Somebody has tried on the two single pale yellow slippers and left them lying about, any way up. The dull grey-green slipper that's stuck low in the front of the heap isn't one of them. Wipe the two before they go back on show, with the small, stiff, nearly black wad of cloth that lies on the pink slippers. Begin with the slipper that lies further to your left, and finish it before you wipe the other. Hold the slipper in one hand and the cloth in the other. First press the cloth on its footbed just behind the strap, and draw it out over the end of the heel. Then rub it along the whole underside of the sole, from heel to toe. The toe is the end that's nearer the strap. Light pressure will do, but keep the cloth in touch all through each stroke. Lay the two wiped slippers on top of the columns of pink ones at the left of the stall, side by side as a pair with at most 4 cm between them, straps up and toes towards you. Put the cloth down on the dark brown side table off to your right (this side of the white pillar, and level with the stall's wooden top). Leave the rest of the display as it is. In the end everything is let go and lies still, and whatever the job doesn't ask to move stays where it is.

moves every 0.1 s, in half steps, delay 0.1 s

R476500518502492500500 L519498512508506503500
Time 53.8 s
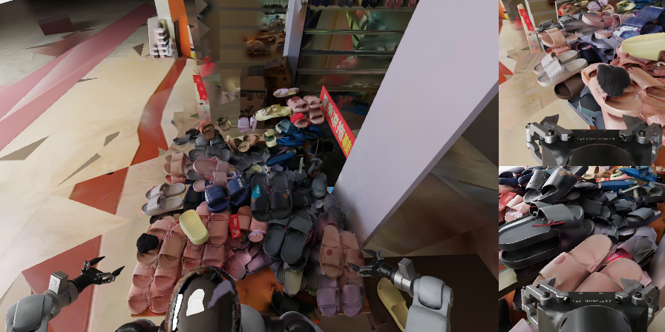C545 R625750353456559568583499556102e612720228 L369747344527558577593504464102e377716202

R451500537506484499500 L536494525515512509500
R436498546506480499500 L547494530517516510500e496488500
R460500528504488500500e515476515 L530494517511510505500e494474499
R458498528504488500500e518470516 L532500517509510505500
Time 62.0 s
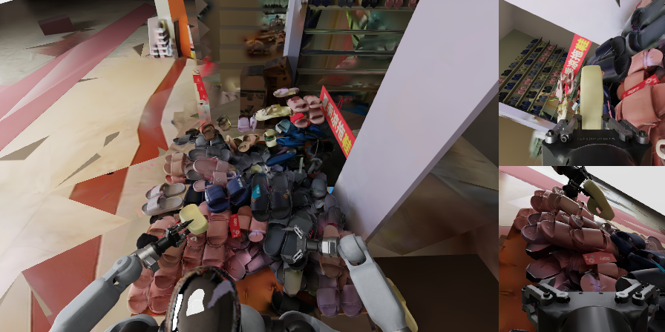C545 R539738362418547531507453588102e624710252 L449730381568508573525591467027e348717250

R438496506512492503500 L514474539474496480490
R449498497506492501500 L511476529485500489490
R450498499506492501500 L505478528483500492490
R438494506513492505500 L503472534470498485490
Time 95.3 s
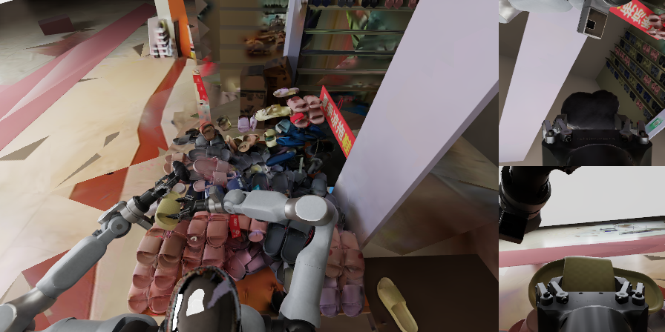C545 R419714385403522502503507600077e564657346 L447656390575459551468545583072e343695272

R464536463517498472490 L494502501500504502490
R471522465514496481490 L494502503
R473528466514496479490e476488498 L490500503498502502490
R469542469517500470490e466488499 L490502499498504502490
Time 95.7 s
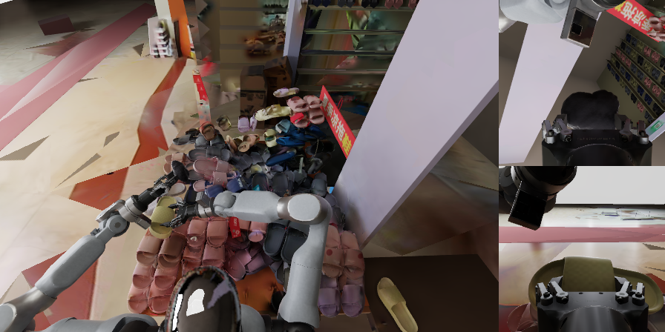C545 R414720380407537504503497600077e556651345 L446657390577460550469546583072e343695272

R457542452519496470490 L484500498498504502490
R461546453521494470490 L484502500498504502490
R471550467523496468490 L484500496498504502490
R475548472521498470490e452502504 L484500496496502502490
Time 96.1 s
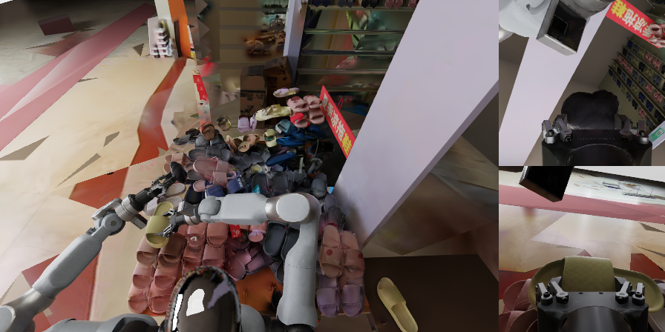C545 R408729373417555509499484599077e547647344 L444657390579463548471546584072e343696271

R484530483514498481490e486528519 L488498497
R489524489 L492498499500500502490
R496528500 L492502499
R498532500e511546527 L490498497498502502490
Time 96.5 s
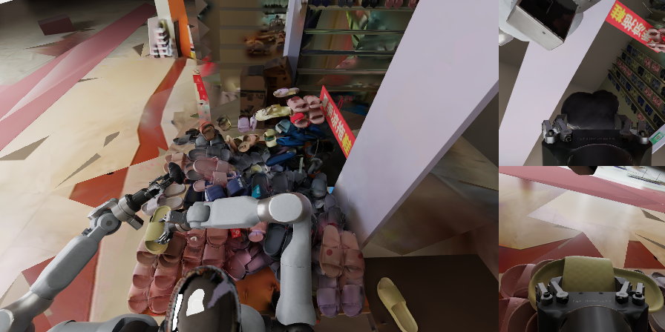C545 R405737371424563513496476597077e542651346 L442658389580465548471547583072e343697269

R500528498e515552531 L492500497
R498516496 L492496499
R498512498 L492500499
R498512500e512534517 L494500497
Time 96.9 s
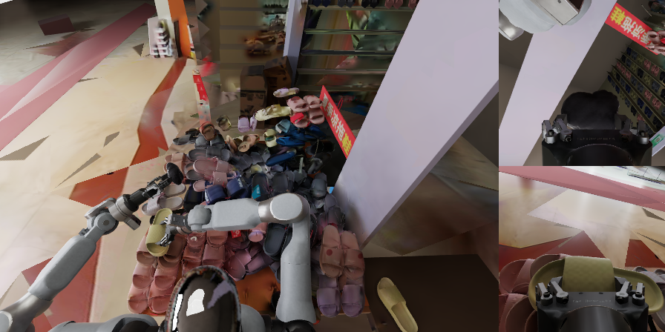C545 R405741370424563513496476597077e544658350 L441658388581466548471548583072e343698268

R500512498e514542519 L494498497498502500490
R500510498 L494498497
R498508500 L492496497
R498508500 L492500497500500502490
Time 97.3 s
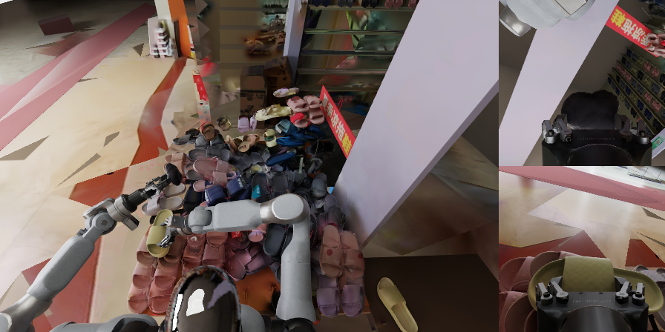C545 R405743370424564512496476597077e545662353 L440658388582467547472549583072e343699268

R498506500e509530511 L496498496
R500504500e509528511 L496496500
hold
hold
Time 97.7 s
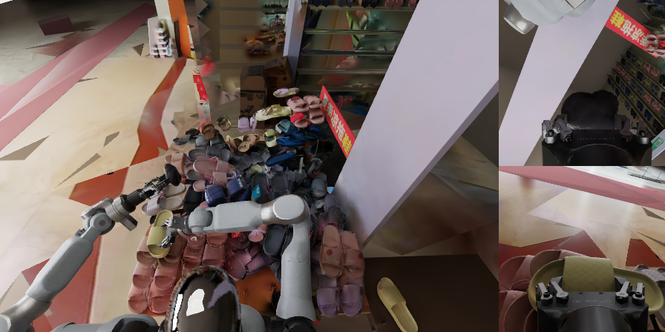C545 R405745370424564512496476597077e546666354 L439658387582468547471548583072e343699267

hold
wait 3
R500500500500500500526
R500500500500500500526
R500500500500500500522
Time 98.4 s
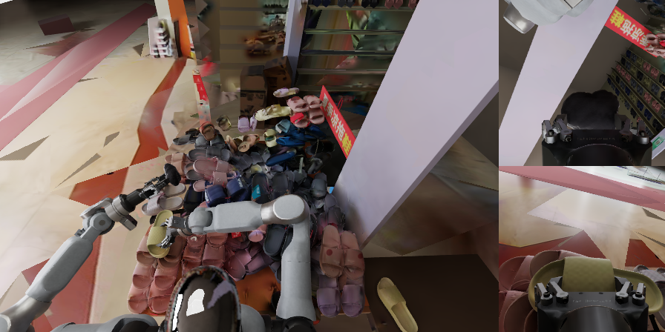C545 R405744370424563513496476597095e546666354 L439658387582468547471548583072e343699267

R500502500500500500508
hold
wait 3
R512492497 L506504499500502504490
R522482496 L512508501503504510490
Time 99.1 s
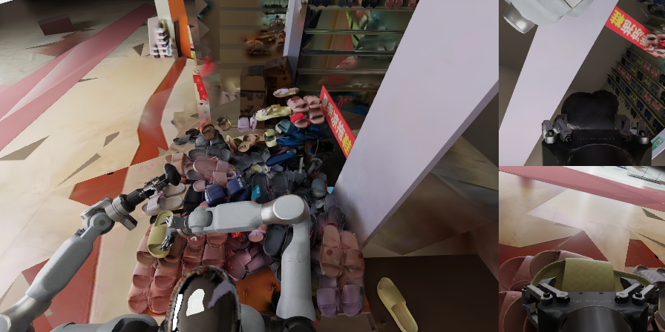C545 R406744370424563513496476597102e548665353 L439658387583468547471548583072e343699268

R540464494 L518512502503504514490
R551452491 L520514502503504514490
R563460490502498500500 L522512500505506514490
R569476489502494500500 L520512500503506512490
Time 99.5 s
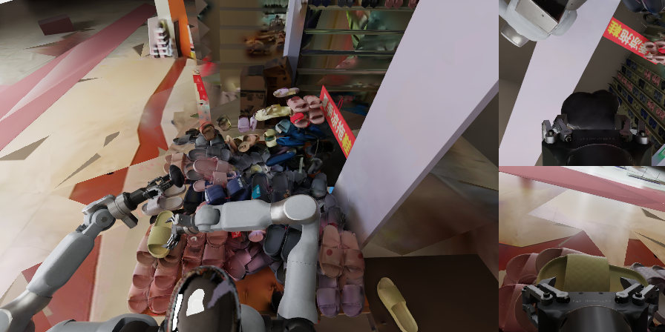C545 R414738369424563513496476597102e556662351 L443661388586475543470543585072e343696270

R560488492 L514512503501502510490
R560494496502496498500 L516512500503502510490
R568498492 L520512500503504512490
R568498494502496498500 L520512500503504510490
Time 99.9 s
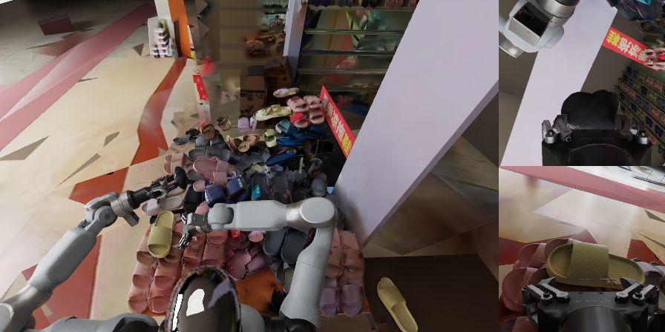C545 R426736368424564511492475596102e568660347 L447663388589480541469539587072e343694273

R568504492 L518512502503504510490
R570506493502496498500 L520514502503504512490
R574510493502496496500 L522516502503504512490
R572510493 L520516500503504510490
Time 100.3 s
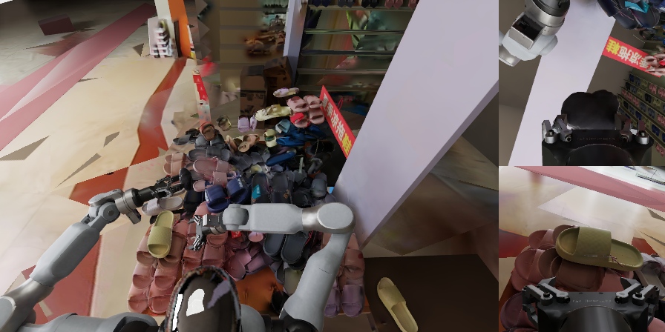C545 R440737366425565509489474596102e580660341 L451666388592486537469535588072e344690276

R572512493502498498500 L520514502503504510490
R573514491502496496500 L520516504503504510490
R548506494 L512512503501502508490
R548506496502498498500 L512512501501502508490
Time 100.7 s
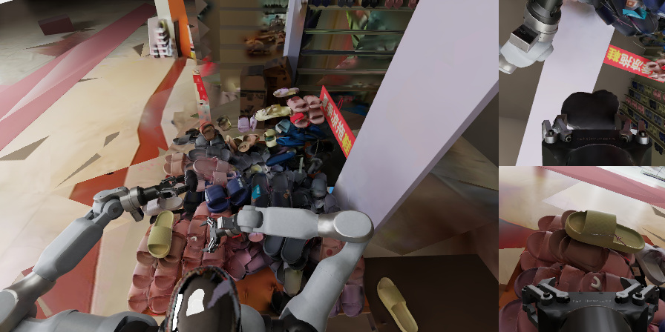C545 R455740365426567508487473595102e592661333 L456669388594492534470531590072e345687280

R560512492 L514514503503502510490
R572516493502500496500 L520514502503504510490
R550510493 L512508501503502506490
R548508494502498498500 L512510501503502506490
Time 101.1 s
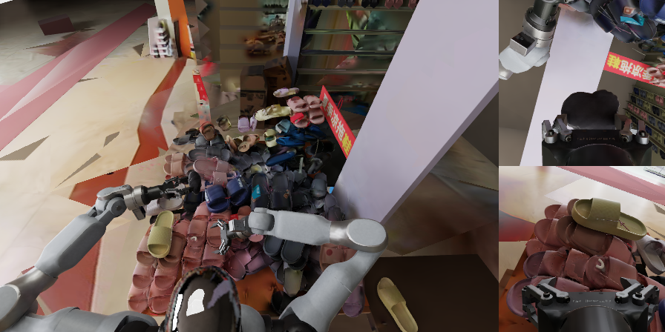C545 R466742364427568508485472595102e600662326 L458671388595497532470528591072e345685282

R562512492502498496500 L516514502503502510490
R571514491 L520516502501504512490
R548506494502500498500 L512510501501502506490
R550508493502500496500 L512508501503502506490
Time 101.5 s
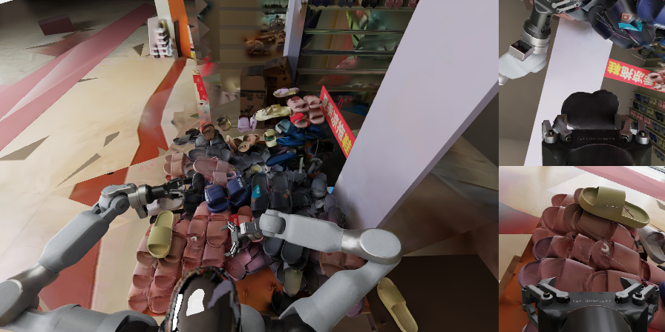C545 R478745363429570509483471594102e608665317 L462673388595502530470525592072e346682285

R561510490 L516512500503502510490
R571514489502500496500e547536443 L520516500503504510490
R547508492 L512510503503502506490
R545506492500500498500 L512510503503502508490
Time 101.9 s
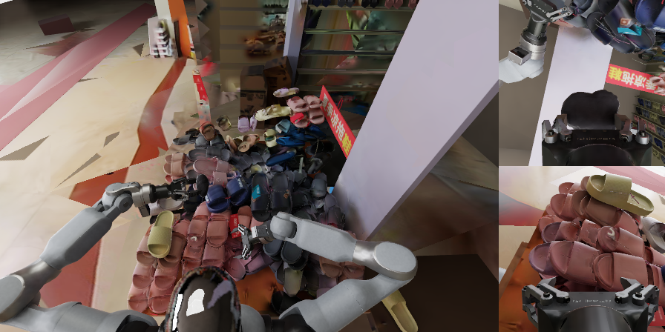C545 R490747361431572509482471594102e615670308 L465675388596506528471521593072e347680287

R559510490501500494500 L516514502501504510490
R571512489501502494500 L520516502501504510490
R545506492 L510510503503502506490
R545506492502502498500 L510510501503502508490
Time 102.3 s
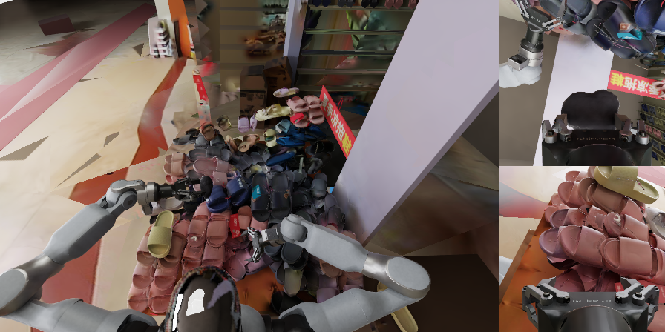C545 R502750359434574510481471594102e621676298 L469678388596512526472518594072e348677290

R559510488504500496500 L514514503503502510490
R569512485504502496500 L520516500503504510490
R545506490 L512510501503502506490
R543504490502502498500 L512510501503502508490
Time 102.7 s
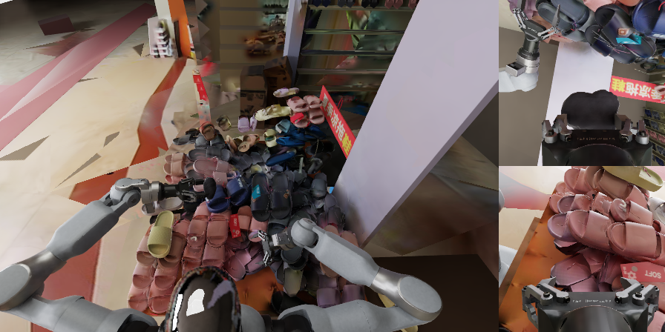C545 R513752356437576511480470593102e626685286 L472680388596516524473515595072e350675293

R559508486503500494500 L516514502503502510490
R567510484503502494500 L520514502503504510490
R541504490 L510508503501502506490
R541504488504502498500 L510510503501502508490
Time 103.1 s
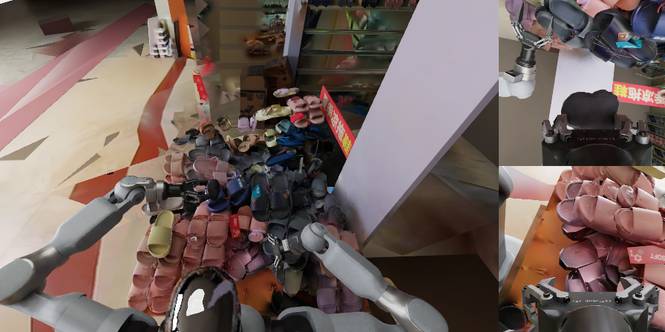C545 R524754354440579513479469593102e627695277 L475682389595521522475512596072e351673295

R559510482505500493500 L514514503503502510490
R565508482506502495500 L520514500503504510490
R539502490 L512508501503502506490
R541502490504502496500 L512510503503502508490
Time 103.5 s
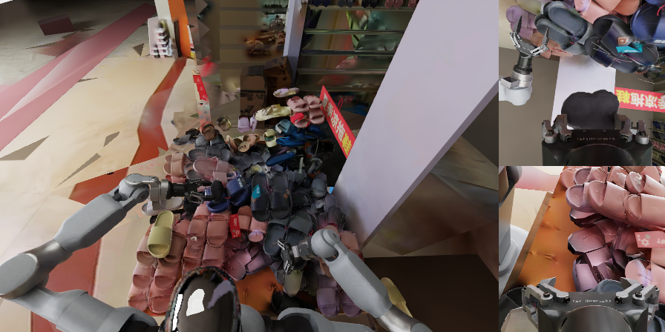C545 R536757350443581516479468592102e626710264 L478685389594527520476509597072e353669298

R559508482505502491500e485544447 L514512503503504510490
R564510480505504493500 L518514502503504510490
R543508484 L510508503503502506490
R543508484504502496500 L512510503503502508490
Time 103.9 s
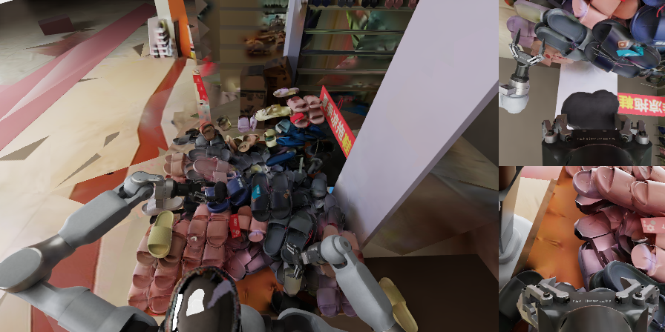C545 R546759347448583518478466591102e624717255 L481687389593531519478507597072e355667301

R558512478505502491500e483514443 L514512503503502510490
R566512476505504491500e480506434 L518514502503502512490
R546510482501502494500 L510508503503502508490
R544510482501502494500 L512508503503502506490
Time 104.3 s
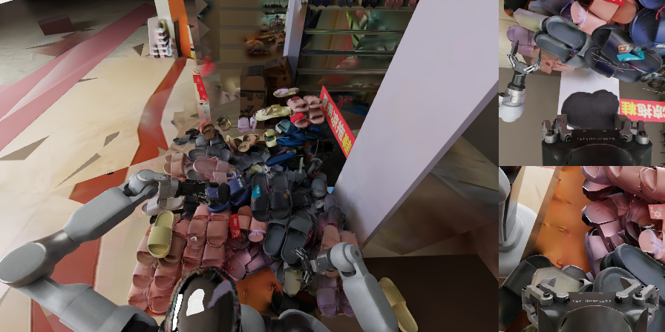C545 R557761343453585521477465591102e620721244 L485690389591537517480503598072e358664304

R558512476503504490500 L514512503503502508490
R568514474505506489500e476488436 L520516502505504510490
R542508482503502494500e488466453 L512510503503502508490
R544510476499502492500 L511508505503502508490
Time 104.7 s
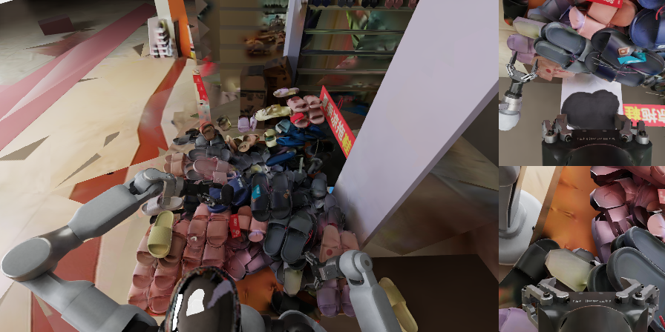C545 R567763339458587525476463590102e616722236 L488692389590541516482501598072e360662306

R558512472501502488500 L515512505503502510490
R569516469503504488500e473480444 L518514502503504510490
R544510480501504494500e484462457 L510508501503502506490
R546512476499504490500 L510506503503502506490
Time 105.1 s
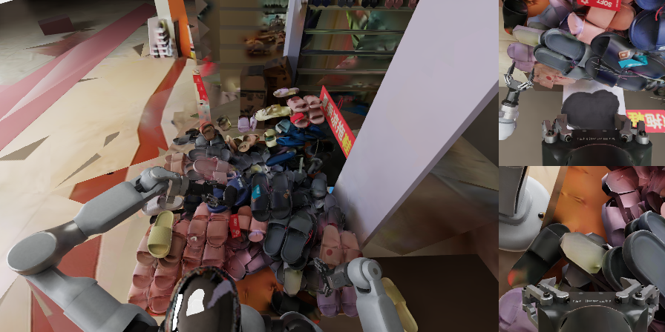C545 R578766334465590526475464590102e612718227 L491695389588546514485498599072e363659309

R557514470501504488500 L514512503503502510490
R565514466501504486500e473466452 L520514502505504512490
R544510478499504492500e487448467 L512506503505502506490
R546512476497504490500 L510506503503502506490
